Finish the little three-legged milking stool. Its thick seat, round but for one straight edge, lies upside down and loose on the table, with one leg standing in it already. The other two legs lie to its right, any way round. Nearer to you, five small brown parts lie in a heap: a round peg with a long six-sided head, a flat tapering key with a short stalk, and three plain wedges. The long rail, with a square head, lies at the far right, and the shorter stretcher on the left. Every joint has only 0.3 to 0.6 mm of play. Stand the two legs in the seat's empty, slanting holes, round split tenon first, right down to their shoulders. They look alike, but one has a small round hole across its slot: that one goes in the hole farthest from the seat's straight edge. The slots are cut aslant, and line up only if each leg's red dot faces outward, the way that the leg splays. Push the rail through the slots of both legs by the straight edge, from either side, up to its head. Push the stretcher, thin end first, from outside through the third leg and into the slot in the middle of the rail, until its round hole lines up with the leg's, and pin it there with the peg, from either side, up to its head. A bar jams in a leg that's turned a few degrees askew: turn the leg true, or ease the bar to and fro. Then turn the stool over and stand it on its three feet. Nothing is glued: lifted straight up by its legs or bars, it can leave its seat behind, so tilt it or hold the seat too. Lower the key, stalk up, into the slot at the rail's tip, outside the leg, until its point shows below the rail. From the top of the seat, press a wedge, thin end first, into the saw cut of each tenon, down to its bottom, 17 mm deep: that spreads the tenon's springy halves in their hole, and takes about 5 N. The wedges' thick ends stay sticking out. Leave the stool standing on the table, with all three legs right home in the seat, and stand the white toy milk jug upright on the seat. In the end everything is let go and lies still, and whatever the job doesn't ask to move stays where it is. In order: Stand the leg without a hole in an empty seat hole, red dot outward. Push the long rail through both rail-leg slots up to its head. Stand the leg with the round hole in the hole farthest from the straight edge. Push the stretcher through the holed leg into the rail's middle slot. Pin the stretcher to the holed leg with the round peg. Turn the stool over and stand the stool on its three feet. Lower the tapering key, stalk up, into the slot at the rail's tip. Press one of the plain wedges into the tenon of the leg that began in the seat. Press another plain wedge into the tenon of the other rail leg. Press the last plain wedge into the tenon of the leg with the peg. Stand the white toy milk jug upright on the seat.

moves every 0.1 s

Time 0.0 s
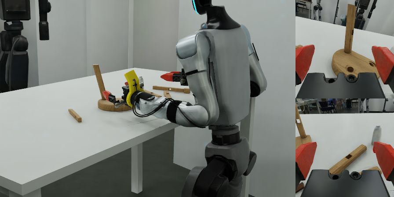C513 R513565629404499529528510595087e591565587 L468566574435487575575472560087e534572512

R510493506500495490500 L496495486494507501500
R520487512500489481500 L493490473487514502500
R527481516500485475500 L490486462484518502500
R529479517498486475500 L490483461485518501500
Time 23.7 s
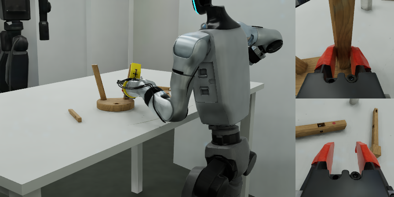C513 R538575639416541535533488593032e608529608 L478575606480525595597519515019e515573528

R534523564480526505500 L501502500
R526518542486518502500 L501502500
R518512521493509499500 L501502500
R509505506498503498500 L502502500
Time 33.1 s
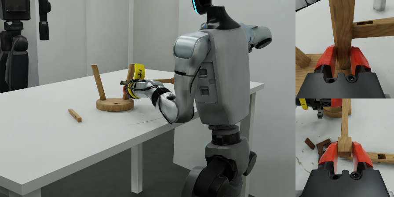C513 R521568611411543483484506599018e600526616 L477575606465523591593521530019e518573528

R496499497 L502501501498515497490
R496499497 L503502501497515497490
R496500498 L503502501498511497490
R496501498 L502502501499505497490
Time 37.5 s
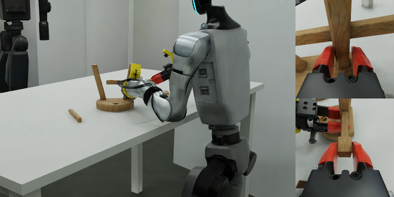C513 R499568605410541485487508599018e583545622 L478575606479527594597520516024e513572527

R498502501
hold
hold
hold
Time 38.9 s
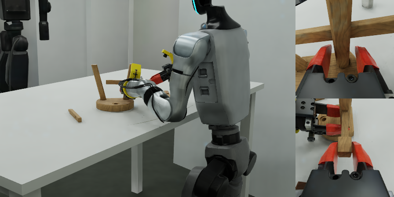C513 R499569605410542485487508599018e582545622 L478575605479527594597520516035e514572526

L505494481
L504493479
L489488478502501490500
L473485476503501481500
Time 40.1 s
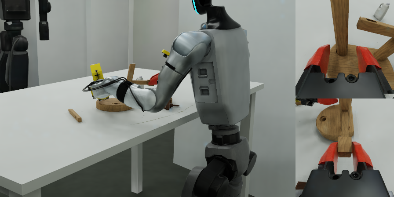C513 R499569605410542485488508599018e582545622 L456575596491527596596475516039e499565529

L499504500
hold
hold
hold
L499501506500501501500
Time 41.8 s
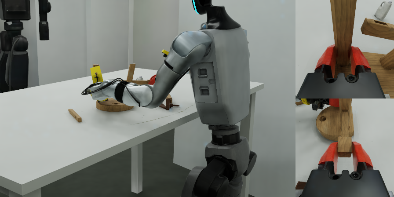C513 R499569605410542485488508599018e582545622 L455578602494526596596476512019e498563534

L500499501500500500482
L500499501500500500482
L500499501499494500490
L499500500497489501490
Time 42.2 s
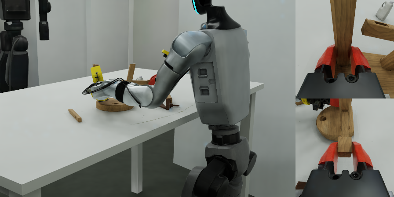C513 R499569606410542485488508599018e582545622 L455578602490527596596477516019e499564534

L499500500497485501490
L499501499496484500490
L499501498496484500490
L499501498496484500490
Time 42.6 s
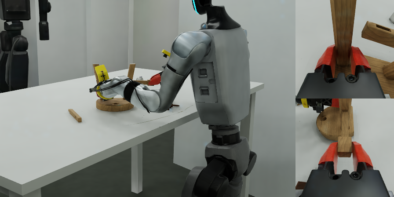C513 R499569606410542486488508599018e582545622 L455578602472531591591479535019e504567535

L500501498498490500490
L500501498499495500490
hold
hold
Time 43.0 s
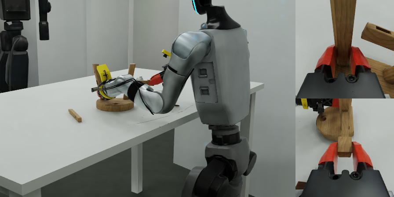C513 R499569606410542486488508599018e582545622 L455577602467532589589479541019e506568536

hold
hold
hold
R499499499
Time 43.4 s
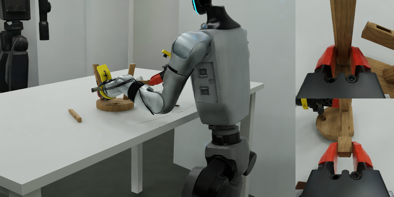C513 R499569606410542486488508599018e582545622 L455578602466532589589479541019e506568536

R498499498501502499490
R497499497501503499490 L500501500
R497499496500503498490 L500501501
R497499497500503498490 L500502501
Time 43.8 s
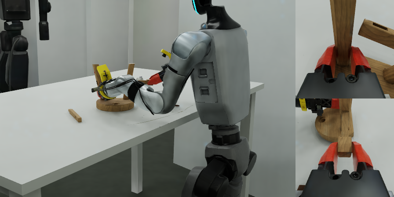C513 R498568605411543489491507599018e580546622 L455578602466531589589479541019e506568536

R497499497501503498490 L501502500
R497499498
R497500499500500499490
R496500500500498500490 L501502500
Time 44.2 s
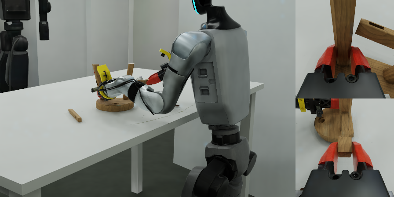C513 R497568604411545491493506600018e579546622 L455578602466531589589480541019e506569536

R495500500 L501502500
R496500500 L501502500
R498500499
hold
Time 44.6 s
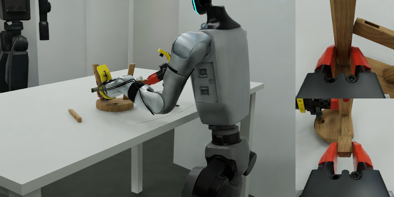C513 R496568605411545490492506599018e578546622 L455578602466531589589480541019e506569536

hold
hold
R499499500500497500490 L501501500500501500490
R498499501501495499490
R498499502501494498490
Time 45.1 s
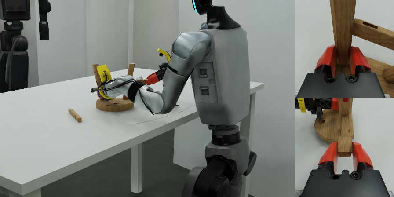C513 R495568605412545488489506599018e577546623 L455578602466531589589479541019e506568536

R498499502501494498490 L500501500500501500490
R499500500500496499490 L500501500500505500490
R498499499 L501501500501509499490
R498499498 L501501500502511499490
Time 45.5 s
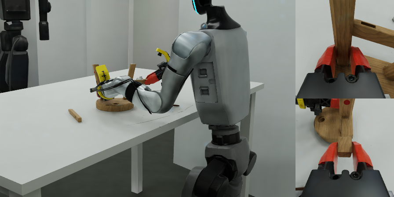C513 R495568606413547485486505599018e576545624 L455578602473530591592479534019e504568535

R498499498499498500490 L501501500502511499490
R497499498 L501501500503511499490
R497499498 L501501500502511499490
R497500498 L501501500503511500490
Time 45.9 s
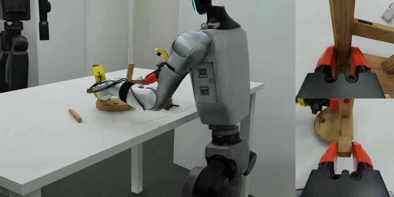C513 R494568606413547484485505599018e576545624 L455578602486528595595478521019e500565534

R497500498 L501501500502511500490
R496500498499500501490 L500501500502507500490
R495500497500501502490 L500501500501503499490
R497499498
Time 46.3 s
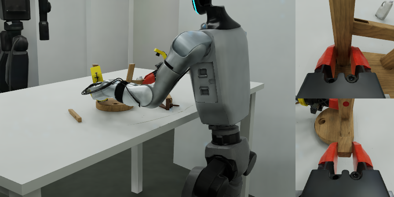C513 R493568605413546484485505599018e575545624 L455577602493526596597478513019e498563534

R498499499
hold
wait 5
R496499499 L500501500500500500514
R493498498500500499490 L500500500500500500505
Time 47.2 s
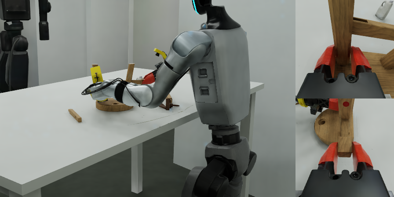C513 R492568605413546485485505599018e574546623 L456579602494527596596476513024e498563534

R492498498
R493499499 L496492501502499503500
R492499499 L496492501502499503500
R491499499 L497493501502500502500
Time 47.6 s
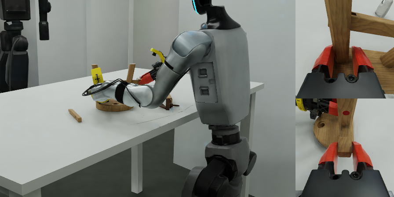C513 R490568605413547485485504599018e571546624 L456579602494527596596476513024e498564534

R491499500 L498495500
R494499500 L498497500
R494499500
R493498500
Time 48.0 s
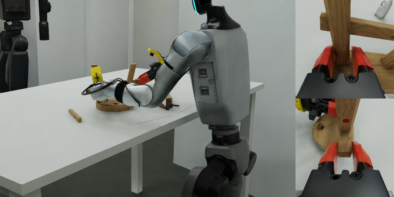C513 R487568604413547485485505599018e568547623 L455578602494526596597477512024e497563534

R491498499
R491498499
R493498500
R496498500
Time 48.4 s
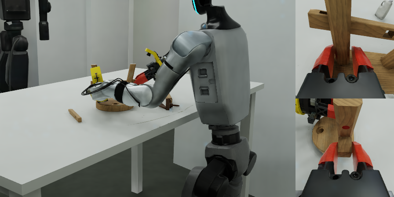C513 R485568604413547485485505599018e566547623 L455578602494526596596477512024e497563534

R498498500
R499498500
R499498500
R499498500
R499498500
R499498500
R499498500
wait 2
R499499500500500501514 L500500500500500500512
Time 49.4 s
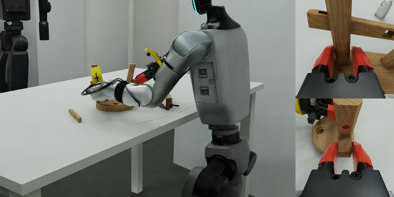C513 R485568604413547485485505599019e566547623 L455578602494526596596477512026e497563534

R499499500500500501514 L500500500500500500512
R499499500500500501512 L500500500500500500507
hold
hold
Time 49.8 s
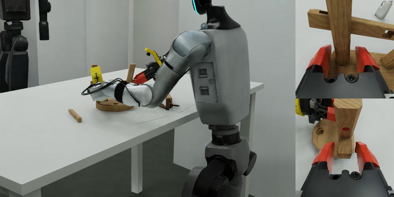C513 R485568604413546485485505599031e566547623 L455578602494526596596477512035e497563534

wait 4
R508497501 L501498493
R515493502 L501496485
R519489503 L502494479
R519487501 L502493478
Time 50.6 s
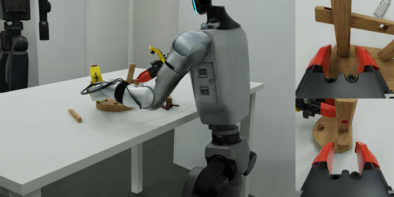C513 R489566605413547485485504599031e570545624 L455577597494526596597477512035e499565530

R517479502501499499500 L521488472498500501500
R514471502502497499500 L540483467497500502500
R509467504503496498512 L554477464496501503500
R507468507503496498512 L554473465496501504500
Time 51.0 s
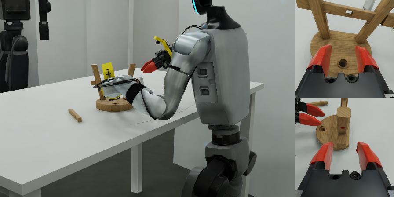C513 R493556607413548485483500598038e573538627 L469572585494530595597478513035e507569519

R502470511502496497507 L556480477494502504500
R500472516501497497500 L559487489492502505500
R494475520499498497500 L563496506489503505500
R492478523498499497500 L567503516486503505500
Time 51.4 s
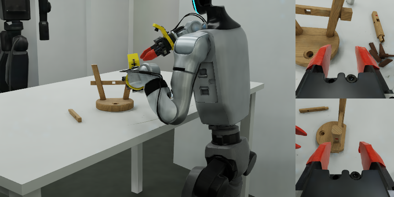C513 R492545612415549481477498597042e571530629 L488566584493537593598487513035e512571516

R487481526497499498500 L568508520484503505500
R485487528497499498500 L577513520482508503500
R489494522 L576513522483508503500
R496500513 L571515523482508504500
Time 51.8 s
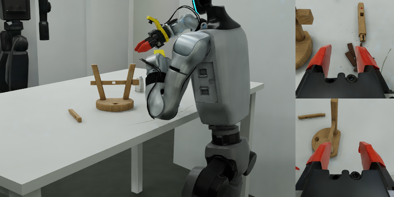C513 R487541619416550478475501597042e566527630 L507567592492549587599496511035e507569527

R500502506 L550522535483507503500e488489548
R500500503 L529531544483506501500e492487542
R500500502 L499536553487501501500
R500499502 L490535559491500501500
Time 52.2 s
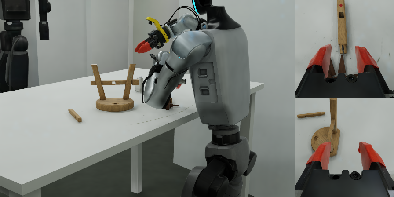C513 R488541619416550478475501597042e566527630 L517574609498562579600500502035e503565543

R500499502 L488526538494498502500
L492515517497497501500
L498506503
L500502502
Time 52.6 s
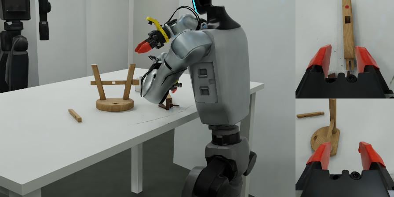C513 R488541620416551478476501597042e566527630 L515579616496565576600502503035e502562547

hold
hold
hold
hold
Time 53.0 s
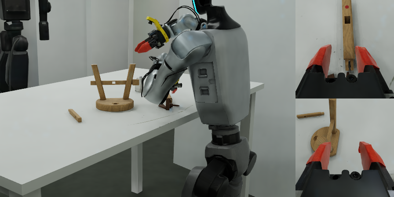C513 R488541620416550478476501597042e566527630 L515579616496565576600501504035e503562547

hold
hold
L502507503501500499500
L504513506501499498500
L504514507
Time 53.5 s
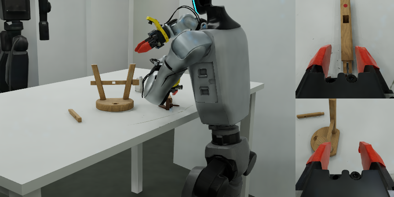C513 R488541620416550478476501597042e566527630 L516582617497564576600500505035e503563546

L504512507501499498500
L504511506
L503510505
L502508504500500499500
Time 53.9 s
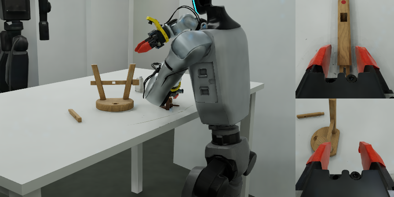C513 R488541620416550478476501597042e566527630 L517586619497564577600498506035e504563546

L502506503
L502506504
L501506506
L501505506
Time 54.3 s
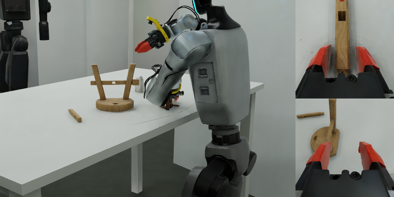C513 R488541620416550478476501597042e566527630 L517588620498564577600496506035e504563547

L500502504501500500465
L500501501500500500465
L500501500500500500478
L500501499500500500481
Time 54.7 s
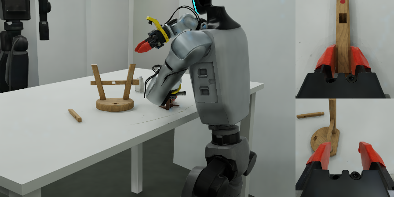C513 R488541620416550478476501597042e566527630 L517588621498563577600496506019e505563547

L500501499500500501481
L500501499500500501481
hold
hold
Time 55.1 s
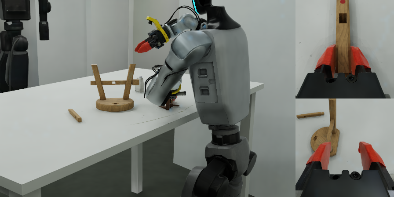C513 R488541620416550478476501597042e566527630 L517588621498563578600496506019e504563547

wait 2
R504498495496495501500 L494482492500500500490
R507497491491491503500 L488463484502501500490
R509496489488488504500 L477455469506501499490
R509495489488487505500 L469457459510502500490
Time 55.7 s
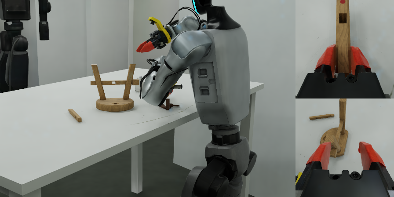C513 R490540617418546465466511593042e568527629 L511579613497562578600498506019e501562541

R509493489488486506500 L464462451511502500490
R510494489488486506500 L467460452513503500490
R510494488487486506500 L469459456520503500490
R510494488487487505500 L470456461526503501490
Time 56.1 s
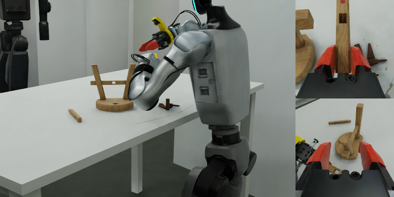C513 R493539613423534446451522584042e570529629 L499571594499553585600496504020e495559519

R510494487487487505500 L468451467534503505490
R510495488487486505500 L468445470539503508490
R511495488487486505500 L466444470541503510490
R511496488487486505500 L464444468541502511490
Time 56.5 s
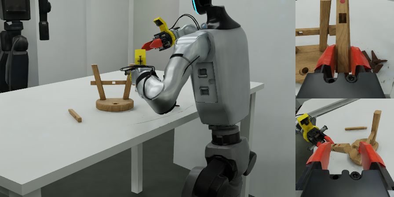C513 R497536609431520430437530571042e570532629 L490558583502516599600496499019e505556497

R512497487487486504500 L476457482536501511490
R511497487487486504500 L490471497530500510490
R507498492492491503500 L514492523523500507490
R504500496496495501500 L530507541518501505490
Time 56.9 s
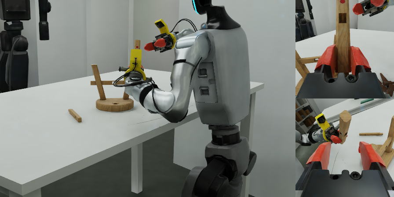C513 R500535606440508420427535558042e568534628 L488549585501480598600504500019e512563501

R502502498 L527510533510501504490
R501502498 L515507516503501503490
R501501498 L505503502
R500501498
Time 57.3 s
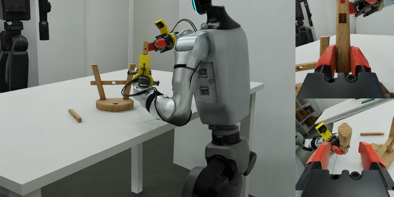C513 R500535606441508420426536558042e568534628 L493552591503475597600506499019e515568507

R500501498 L500498500
L500498499
hold
hold
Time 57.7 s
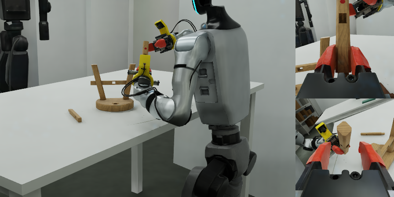C513 R500535606441507419426536557042e568535628 L493551591503475597600507499019e515568507

hold
hold
R496500493
R493501488499500500500
R492501486
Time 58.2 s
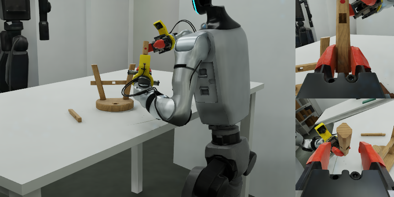C513 R498536603441507419426535557042e567535628 L493551591503475597600507499019e515568507

R493500487
R494500490498500499500
R495500492
R495500493
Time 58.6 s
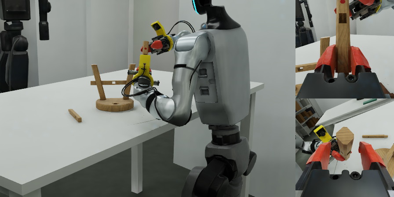C513 R496536600441506419426537557042e566537628 L493551591503475597600507499019e515568507

R495500493
R496500492
R497500494
R498500496500500500460
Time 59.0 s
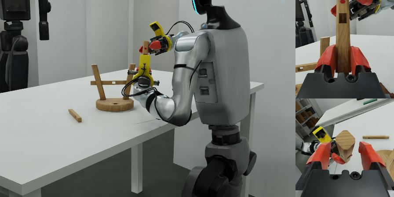C513 R495536598441506419426537557035e565537628 L493551591503475597600507499019e515568507

R499500498500500500460
R500499499500500500471
R500499499500500500477
R500499499500500500477
R500499499500499500477
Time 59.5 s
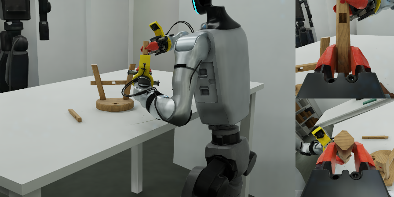C513 R495536598441506420427536557023e565537628 L493551591502474597600507499019e515568507

hold
hold
hold
hold
L500500501500500500514
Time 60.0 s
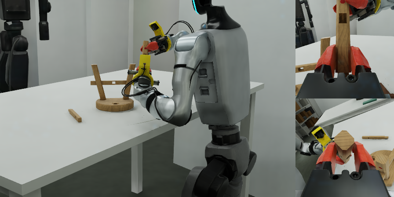C513 R495536598441507420426536557023e564537628 L493551591502474597600507499020e515568507

L500500501500500500514
L500500500500500500512
hold
hold
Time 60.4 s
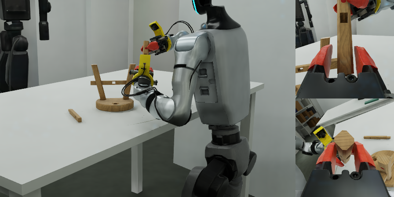C513 R495536597442506419426537556023e564537628 L493551591503474597600507499032e515568507

hold
hold
hold
hold
L500502490
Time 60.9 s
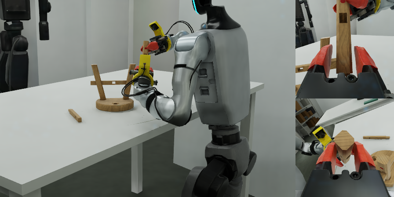C513 R495536597442506419426537556023e564537628 L493551591502475597600507499032e515568506

L499505481
L498505474
L497502473
R482507493509499499490 L485489466500498500500
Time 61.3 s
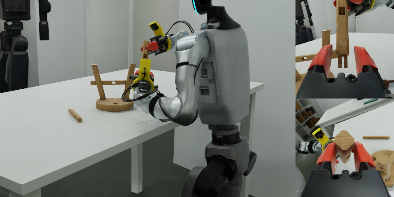C513 R494536597442507419426536557023e562537627 L493554582502476597600506499032e518564500

R464514486519497498490 L472475459498496499500
R451522481526496495490 L465464455498494499500
R449530483528497493490 L463462455498493498500
R452532486527497493490 L468474465496489497500
